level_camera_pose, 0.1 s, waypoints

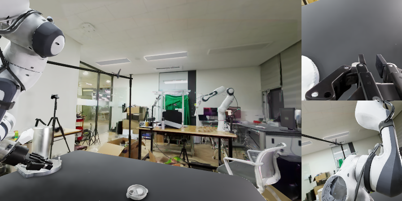R -499 289 617, 56 56 61, 68 11 -73, 21. Camera 383, 0 -7 100, 100 -2 0
R375572404556556561568511427021

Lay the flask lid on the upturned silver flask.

R399569397552567553560516421019
